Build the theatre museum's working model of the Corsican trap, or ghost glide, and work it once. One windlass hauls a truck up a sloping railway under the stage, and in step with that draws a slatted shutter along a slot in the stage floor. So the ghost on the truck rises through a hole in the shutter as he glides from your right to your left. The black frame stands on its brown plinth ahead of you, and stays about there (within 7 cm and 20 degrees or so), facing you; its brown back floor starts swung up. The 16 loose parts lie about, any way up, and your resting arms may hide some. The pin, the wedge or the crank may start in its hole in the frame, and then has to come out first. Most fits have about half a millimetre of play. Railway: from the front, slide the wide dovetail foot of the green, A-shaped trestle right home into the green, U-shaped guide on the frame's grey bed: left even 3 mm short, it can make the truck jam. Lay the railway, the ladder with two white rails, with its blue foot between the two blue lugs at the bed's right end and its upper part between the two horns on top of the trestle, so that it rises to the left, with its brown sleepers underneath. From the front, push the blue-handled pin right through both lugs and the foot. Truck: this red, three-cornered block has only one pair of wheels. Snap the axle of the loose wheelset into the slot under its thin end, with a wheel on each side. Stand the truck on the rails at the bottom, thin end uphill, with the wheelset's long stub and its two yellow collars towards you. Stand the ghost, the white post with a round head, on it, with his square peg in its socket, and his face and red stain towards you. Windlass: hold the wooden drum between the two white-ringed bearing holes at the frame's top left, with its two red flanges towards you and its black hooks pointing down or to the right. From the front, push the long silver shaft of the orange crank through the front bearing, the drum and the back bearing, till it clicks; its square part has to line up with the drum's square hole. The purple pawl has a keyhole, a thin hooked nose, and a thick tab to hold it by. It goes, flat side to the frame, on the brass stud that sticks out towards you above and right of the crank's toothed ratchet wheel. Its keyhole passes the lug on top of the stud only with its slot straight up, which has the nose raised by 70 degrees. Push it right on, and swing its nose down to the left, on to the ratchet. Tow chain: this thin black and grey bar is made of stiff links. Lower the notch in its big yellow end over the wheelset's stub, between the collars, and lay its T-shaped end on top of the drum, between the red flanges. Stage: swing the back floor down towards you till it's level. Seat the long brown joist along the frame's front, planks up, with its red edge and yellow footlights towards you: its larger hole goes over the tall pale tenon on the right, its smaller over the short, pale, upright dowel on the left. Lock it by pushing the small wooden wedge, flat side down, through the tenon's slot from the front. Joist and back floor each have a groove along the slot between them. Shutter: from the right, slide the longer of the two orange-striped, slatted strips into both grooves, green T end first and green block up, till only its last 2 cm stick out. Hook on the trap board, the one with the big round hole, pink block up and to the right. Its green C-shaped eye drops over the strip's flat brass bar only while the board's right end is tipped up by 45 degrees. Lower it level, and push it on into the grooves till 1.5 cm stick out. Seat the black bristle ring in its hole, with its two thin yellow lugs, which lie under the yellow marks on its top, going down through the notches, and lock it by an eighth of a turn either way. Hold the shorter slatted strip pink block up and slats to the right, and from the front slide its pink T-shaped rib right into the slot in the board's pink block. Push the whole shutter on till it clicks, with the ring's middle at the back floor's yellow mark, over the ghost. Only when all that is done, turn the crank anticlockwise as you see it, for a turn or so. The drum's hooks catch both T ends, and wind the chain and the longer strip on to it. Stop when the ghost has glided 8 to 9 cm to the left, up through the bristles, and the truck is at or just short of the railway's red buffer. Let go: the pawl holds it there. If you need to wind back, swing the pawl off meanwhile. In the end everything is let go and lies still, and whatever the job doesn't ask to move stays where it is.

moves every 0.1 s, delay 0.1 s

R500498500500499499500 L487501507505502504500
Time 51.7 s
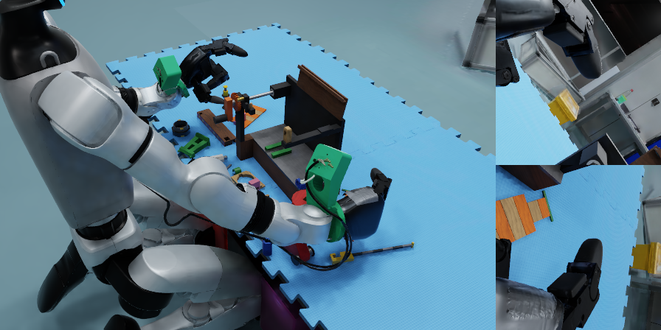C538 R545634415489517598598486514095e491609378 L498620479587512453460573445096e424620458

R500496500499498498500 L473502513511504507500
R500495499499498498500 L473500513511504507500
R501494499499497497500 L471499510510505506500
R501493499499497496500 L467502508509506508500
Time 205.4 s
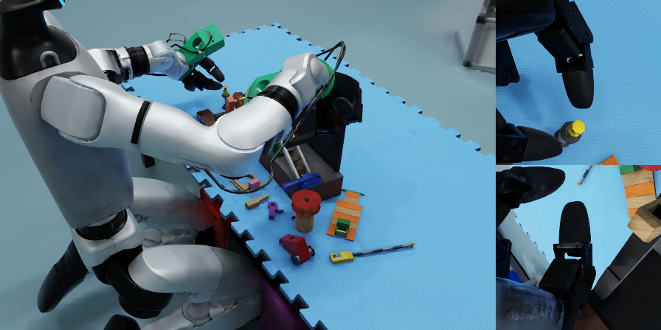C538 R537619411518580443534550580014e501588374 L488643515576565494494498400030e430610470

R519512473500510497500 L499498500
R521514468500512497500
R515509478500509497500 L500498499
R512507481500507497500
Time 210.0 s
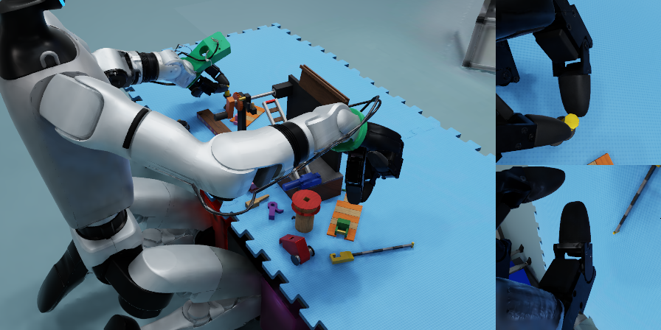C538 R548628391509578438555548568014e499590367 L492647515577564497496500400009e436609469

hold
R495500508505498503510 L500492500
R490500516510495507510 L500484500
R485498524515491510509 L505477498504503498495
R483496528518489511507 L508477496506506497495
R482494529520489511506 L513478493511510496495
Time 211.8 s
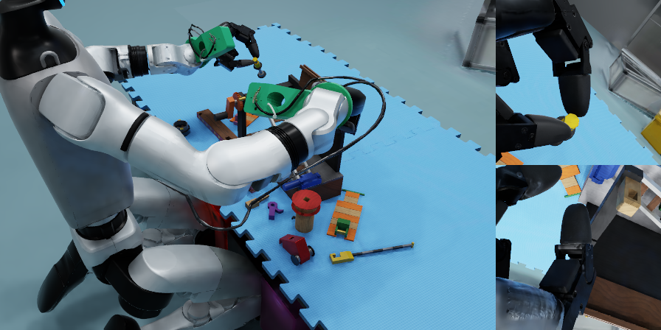C538 R531618416494600504511496599020e498592365 L510618494582555484449557436009e430608472

R486484512515492504500 L507481469514517496495
R485484512515492504500 L506481468514517495495
R485484511514492504500 L505482467515517496495
R486485510514493504500 L504484468514516496495
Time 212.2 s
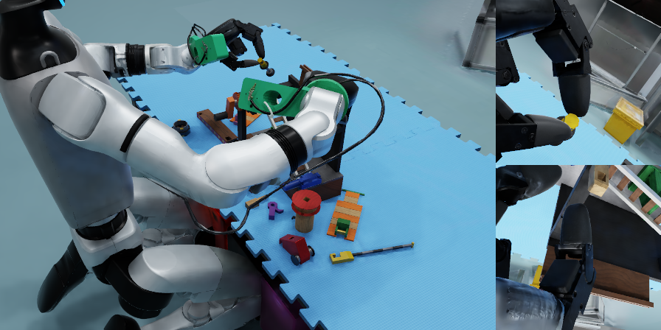C538 R527614420489598518504482598020e498593365 L513613483580555476440569459009e429607473

R485485510514492503500 L502486470513515497495
R484486509515492504500 L501489474510513497495
R483486509515492504500 L500491478509511497495
R482485509516492504500 L499492479508510498495
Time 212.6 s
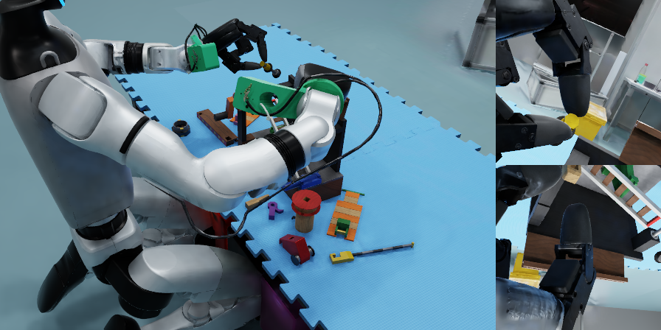C538 R523611422484594531498468595020e497595365 L513610472577557470437575480009e429605474

R482485509516492504500 L499492480508510498495
R483485508515492504500 L498493478509511498495
R483486507515493505500 L497494476510512498495
R485487505514494504500 L496495472512513498495
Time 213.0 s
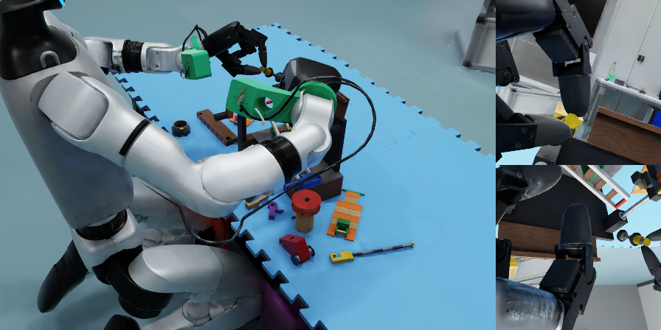C538 R518608425478587544492454588020e496597365 L512609463573560467436577498009e429604475

R486488504513494504500 L495495468512515498495
R489488504511495503500 L494496466513516498495
R490490503510496504500 L493498466514516498495
R493493501507497503500 L493499468514515498495e503501498
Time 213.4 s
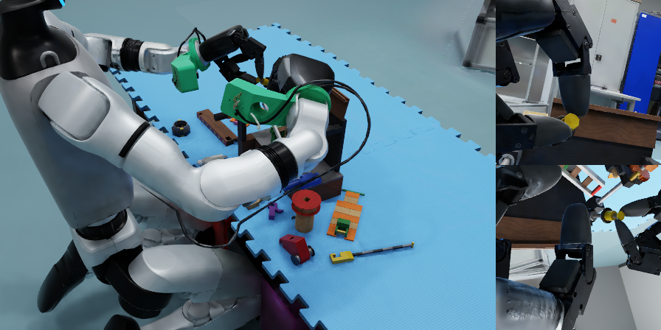C538 R515606426474582551490445583020e495599365 L511608452568564463439576520009e430603476

R495494501504498502500 L494500470513513498495e504502498
R497495501503498501500 L497497483507508498495
R497495501 L498498488506506498495
R498496501 L499498487505506498495
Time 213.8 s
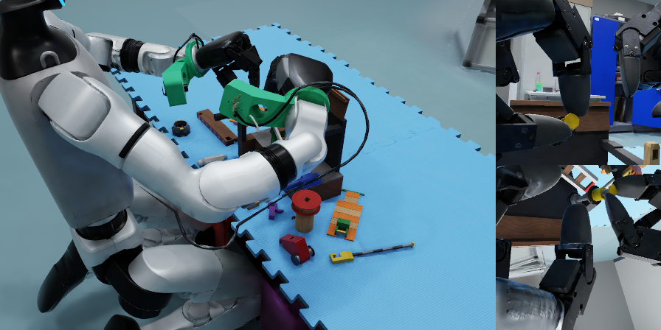C538 R514605426472580554489442581020e495599365 L508609442563568463445573541009e432603475

R498495501 L499498486506506498495
R498496500 L500497487505505498495
R499498500 L501497490504504499495
L502496492503503499495
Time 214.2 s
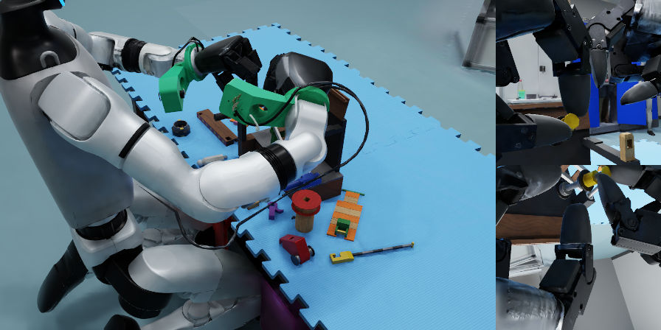C538 R514604427471578555489440579020e495600365 L507609436561570463451570552009e433602475

L502496496
L502497497500501499495
L502496496501501498495
L503496498
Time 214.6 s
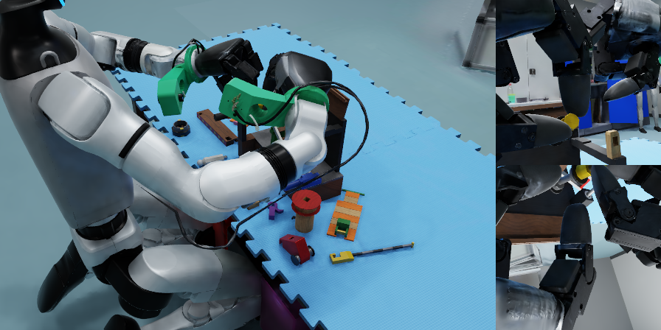C538 R514604427471578555489440579020e495599365 L507609434560571464453568556009e435602475

L503496498501500499495
L503495497501501499495
L503495498
L503496500
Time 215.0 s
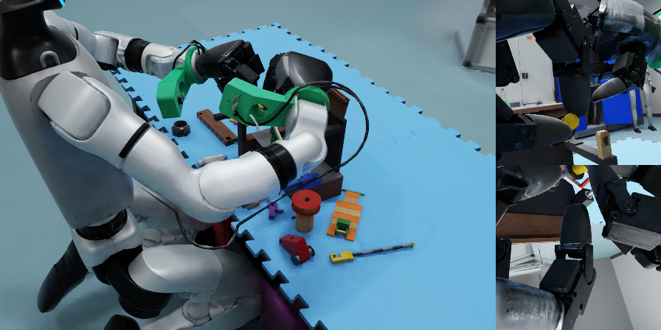C538 R514604427471578555489440579020e495599365 L507609431559572464456566560009e436602475

L503496502
L503496503
L503496504498498499495
L503496504498498499495
L503496504
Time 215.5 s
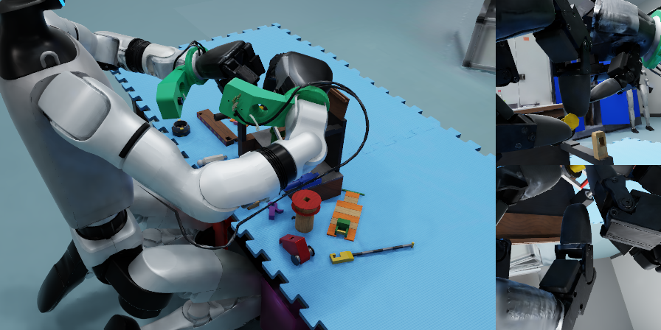C538 R514604427471578555489440579020e495599365 L507609431559572464456566560009e436602474

L501497503
hold
hold
hold
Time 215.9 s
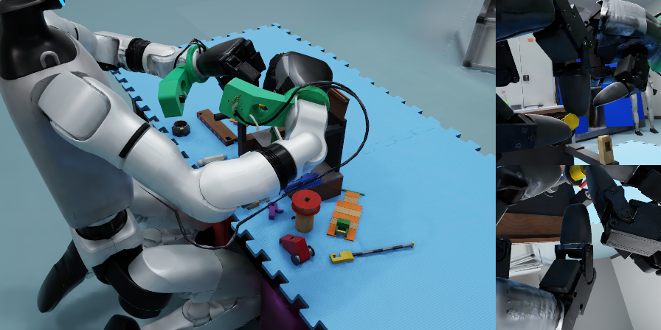C538 R514604427471578555489440579020e495600365 L508608432561571465455567559009e436602474

hold
R496505504500500499500
R494509508
R494509507499500498500
R496510506
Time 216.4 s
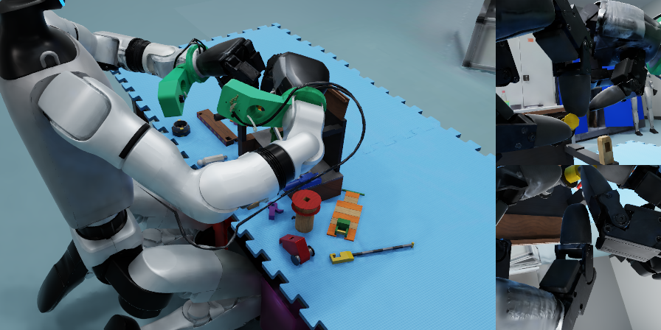C538 R512606429472578555488440579020e495600366 L508608432561571464455568559009e436602474

R497510505
R497510505
R497510505
R498510505
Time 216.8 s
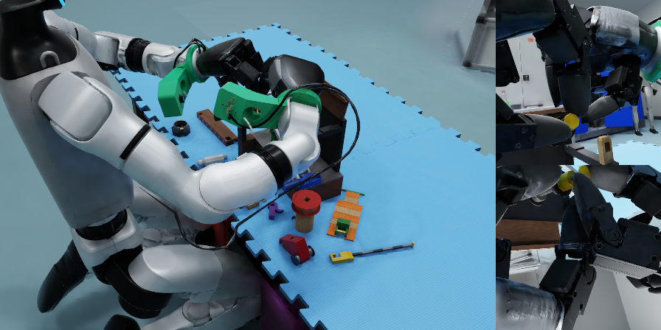C538 R511608430472579555487440579020e494602366 L508608432561571464455568559009e436602474

R498509504
R499508502499501500494
R499507502499501500494
R499506502
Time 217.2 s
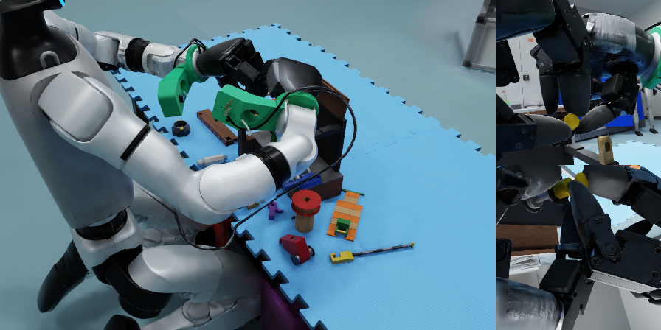C538 R511609431473579555488440579020e494602367 L508608432561571464455568559009e436602474

R499505502
R499504501499500500482
R499504500499500500482
R499503500499500500489
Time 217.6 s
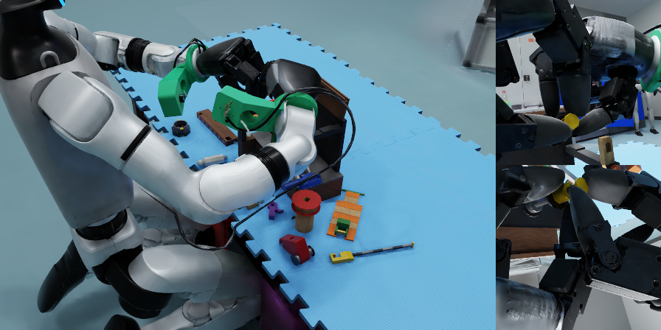C538 R511610432473579555488441579015e494603367 L508608432561571464455568559009e436602474

R499503500500500500489
R499503500500500500489
R499502500
hold
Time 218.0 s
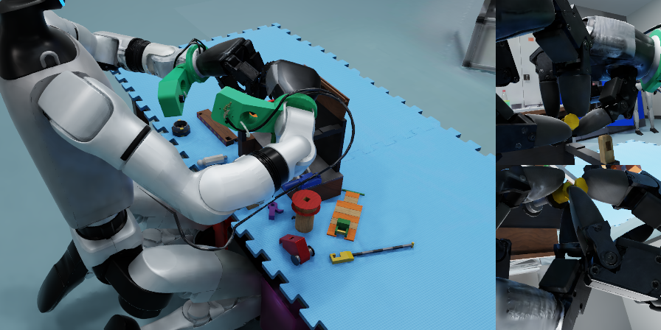C538 R511610432473579555488440579015e494603367 L508609432560571464455567559009e436602474

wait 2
L501499499500500500515
L501499499500500500515
L501499500500500500511
L501499500500500500507
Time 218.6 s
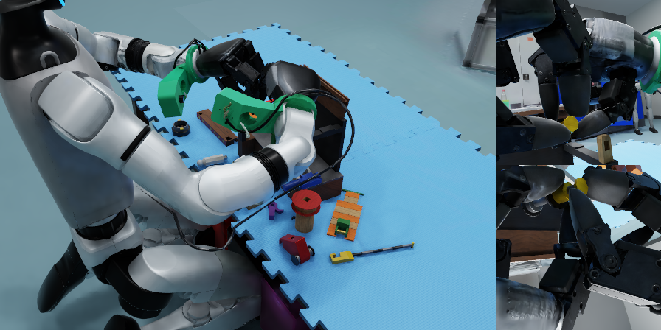C538 R511611432473579555488441580015e494603367 L508609432560571464455567559012e436602474

L500500501500500500505
L500500501500500500505
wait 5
L497497502
L493493504
L490489504
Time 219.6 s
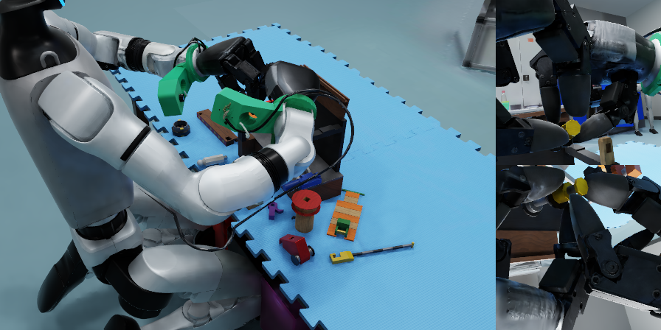C538 R510611432473579555488441580015e494603367 L507607433561571464456568559013e435601475

L489489504
R507499493499502498490 L493493502
R513498485498504495490 L496498501
R520497477497507493490
